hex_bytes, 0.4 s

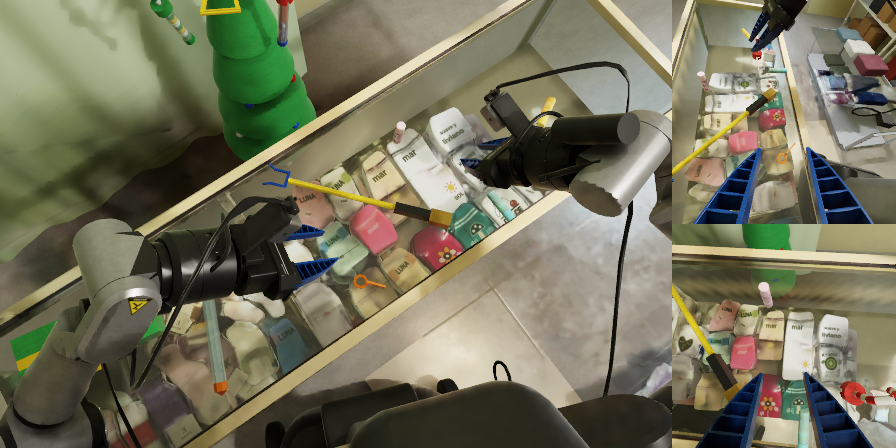R 244 774 326, -36 84 40, 77 3 64, 40. L -21 675 140, 79 57 23, 42 -23 -88, 44. Camera 910, 0 97 25, 100 0 0

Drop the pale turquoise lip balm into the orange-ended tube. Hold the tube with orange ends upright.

8008008008008008009AF45B7248CF95C49C3F7906
